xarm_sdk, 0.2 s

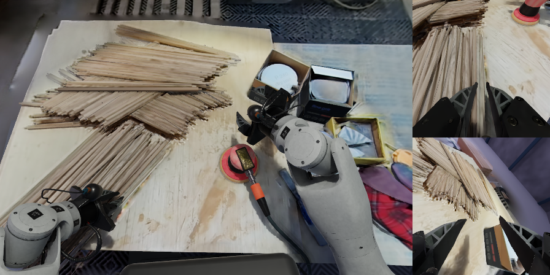R 461 -127 169, 76 36 -54, 64 -54 54, 73. L 261 231 43, 42 -39 -82, -68 -73 0, 23. Camera 102 -2 789, 39 -2 -92, -6 -100 0
right.set_servo_cartesian([461.0, -127.3, 169.2, 134.6, -40.3, 82.8])
right.set_gripper_position(750)
left.set_servo_cartesian([260.5, 231.0, 42.8, 179.7, -35.0, -42.7])
left.set_gripper_position(236)

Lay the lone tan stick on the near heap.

right.set_servo_cartesian([499.9, -70.2, 161.4, 133.6, -32.8, 87.9])
right.set_gripper_position(627)
left.set_servo_cartesian([260.5, 232.6, 42.8, 179.7, -35.0, -42.7])
left.set_gripper_position(228)
